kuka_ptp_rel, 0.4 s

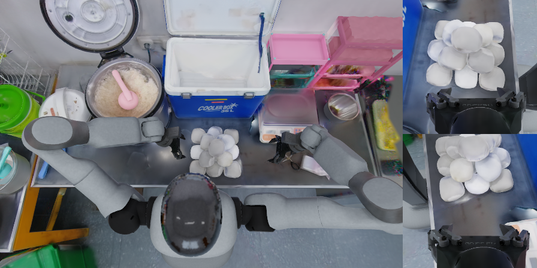R joints -71 -37 4 118 53 -1 -46, 294 -357 184, 7 33 -94, 98 -18 1, 92. L joints 111 53 -60 -128 -88 25 17, 309 55 181, 2 -40 -91, -100 -6 0, 92. Camera -12 -14 1308, 33 -1 -94, 1 -100 1

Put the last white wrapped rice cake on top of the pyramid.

R: GRIP(92.1)
L: PTP_REL {A1 -7.47, A2 0.10, A3 6.01, A4 -2.79, A5 -0.16, A6 0.86, A7 1.41}
L: GRIP(91.8)
